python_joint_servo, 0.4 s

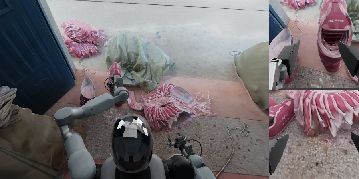R joints -117 49 43 114 31 -2 -6, 303 -339 282, 79 21 -57, 27 -96 2, 92. L joints -17 -62 52 -93 -108 20 -83, 685 122 533, 78 25 -57, 14 -96 -23, 59. Camera -105 5 1588, 55 -4 -83, -6 -100 1
right.servo_j([-2.044, 0.861, 0.749, 1.993, 0.550, -0.030, -0.113])
right.gripper.move(0.092)
left.servo_j([-0.291, -1.086, 0.911, -1.621, -1.892, 0.358, -1.455])
left.gripper.move(0.059)

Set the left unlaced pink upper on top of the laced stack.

left.servo_j([-0.325, -1.074, 0.944, -1.648, -1.920, 0.343, -1.454])
left.gripper.move(0.064)
